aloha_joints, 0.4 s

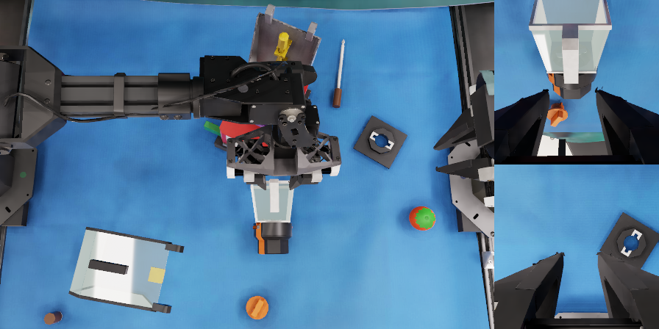R joints 7 -52 49 -3 64 5, -10 -267 225, 0 50 -87, 100 1 0, 24. L joints 1 34 -30 -19 85 -88, -33 -51 149, -25 0 -97, 3 -100 -1, 33. Camera -153 3 790, 22 -1 -97, 1 -100 1
[0.014, 0.602, -0.526, -0.337, 1.476, -1.542, 0.49, 0.120, -0.912, 0.847, -0.052, 1.112, 0.095, 0.36]

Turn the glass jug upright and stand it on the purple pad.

[-0.007, 0.608, -0.448, -0.330, 1.387, -1.535, 0.48, 0.120, -0.912, 0.847, -0.052, 1.112, 0.095, 0.37]
